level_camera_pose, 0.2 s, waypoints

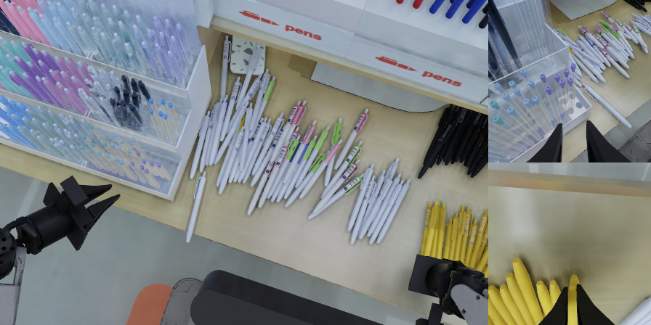R 344 1168 65, -1 98 21, -97 -6 24, 8. L -227 1011 185, 69 50 52, 60 0 -80, 20. Camera 1193, 0 97 23, 100 0 0
R586792266499598521403494524008 L443753296569550552560500420020

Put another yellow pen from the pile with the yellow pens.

R586794265498598520403493523021 L443753296570550552560500420021
